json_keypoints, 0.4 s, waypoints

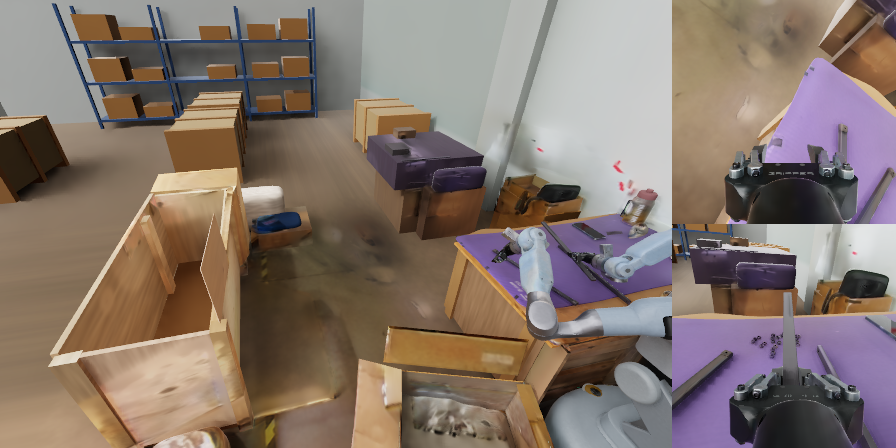R 587 -116 728, 87 -24 -42, -23 -97 7, 21. L 612 319 754, 59 -11 -80, 39 -83 40, 56. Camera -421 1371 1718, 83 -18 -53, -22 -98 0
{"right": {"points": [482.4, -88.0, 778.8, 592.0, -96.4, 726.5, 582.8, -136.1, 729.5]}, "left": {"points": [541.2, 332.1, 850.0, 627.2, 287.7, 769.7, 597.7, 350.7, 739.1]}}

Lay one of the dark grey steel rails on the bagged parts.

{"right": {"points": [488.1, 31.8, 782.2, 597.5, 41.0, 732.8, 598.3, 21.1, 735.0]}, "left": {"points": [562.1, 233.2, 880.9, 648.4, 181.5, 805.4, 630.3, 248.4, 776.3]}}
